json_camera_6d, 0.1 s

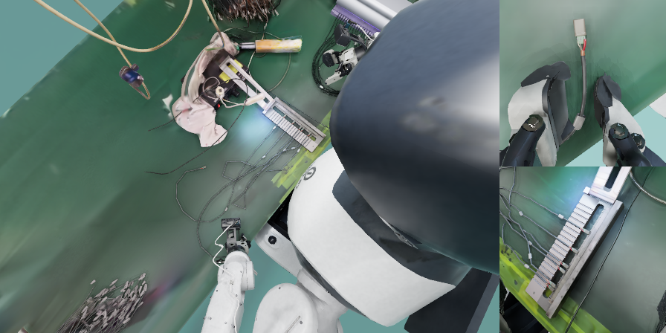R 261 -338 784, -82 23 52, 10 -84 53, 120. L -45 286 886, -3 -16 99, 99 -11 1, 17. Camera 940, -1 -17 -99
{"right": {"position": [0.261, -0.338, 0.784], "rotation": [-0.557, -0.486, -0.673, 0.100, -0.844, 0.527], "gripper": 0.120}, "left": {"position": [-0.045, 0.286, 0.886], "rotation": [-0.105, -0.981, -0.163, 0.994, -0.108, 0.014], "gripper": 0.017}}

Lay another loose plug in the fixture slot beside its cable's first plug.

{"right": {"position": [0.261, -0.338, 0.784], "rotation": [-0.558, -0.486, -0.672, 0.101, -0.844, 0.527], "gripper": 0.120}, "left": {"position": [-0.044, 0.288, 0.893], "rotation": [-0.103, -0.982, -0.160, 0.994, -0.106, 0.010], "gripper": 0.016}}
